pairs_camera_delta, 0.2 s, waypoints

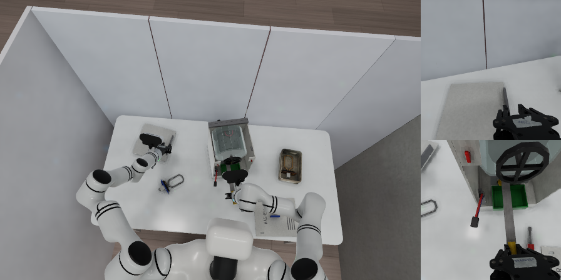R 105 249 1160, -6 17 98, 99 -12 8, 16. L -221 28 1273, 15 -25 96, 97 24 -9, 26. Camera 1269, 2 -41 -91

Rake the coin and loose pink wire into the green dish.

R: position x=+3 y=+19 z=-6 rotation rx=-0.1 ry=+0.0 rz=-0.3 grip=-16 | L: position x=+0 y=+0 z=+0 grip=-1
